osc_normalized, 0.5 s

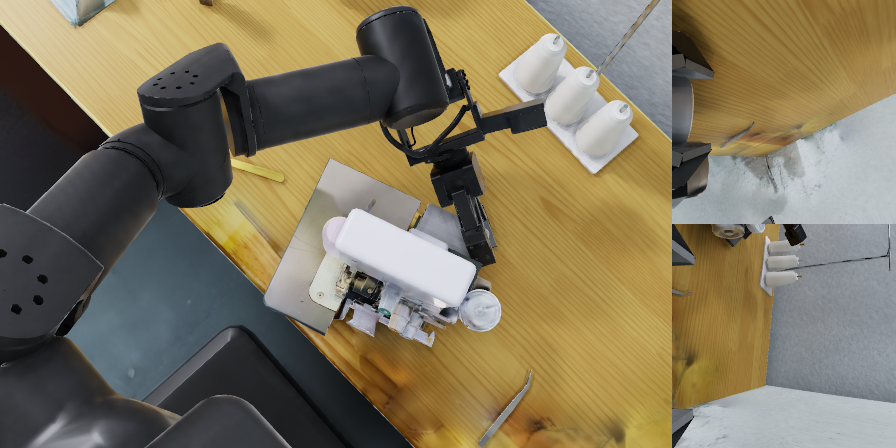R 252 -226 169, 95 15 -28, 16 -99 2, 107. L 431 33 51, -30 -87 -38, -46 -22 86, 56. Camera 165 18 1053, 15 16 -98, 74 -67 0

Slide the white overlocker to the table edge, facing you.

[0.000, 0.000, 0.000, 0.000, 0.000, 0.000, -1.00, -0.014, -0.022, -0.028, -0.011, 0.019, 0.013, 0.71]
